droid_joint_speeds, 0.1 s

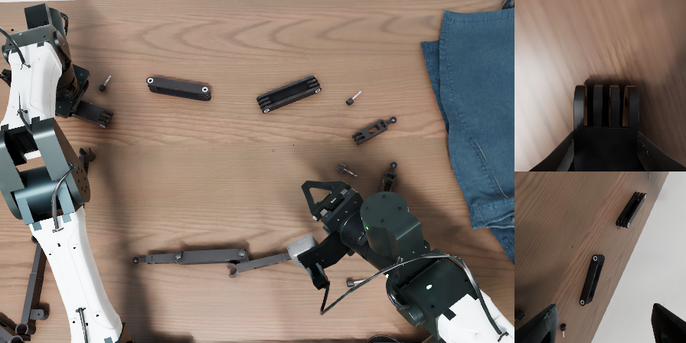R joints 35 54 25 -3 -5 -101, 254 -62 154, 66 54 -53, 31 44 84, 57. L joints 13 149 129 -62 -12 -55, 505 413 14, 8 24 -97, 94 -34 -1, 33. Camera 30 19 907, 34 1 -94, -2 -100 -2

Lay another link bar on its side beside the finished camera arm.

[0.02, 0.26, 0.02, 0.10, 0.01, 0.00, 0.37, -0.01, -0.09, 0.21, -0.25, 0.01, 0.02, 0.75]
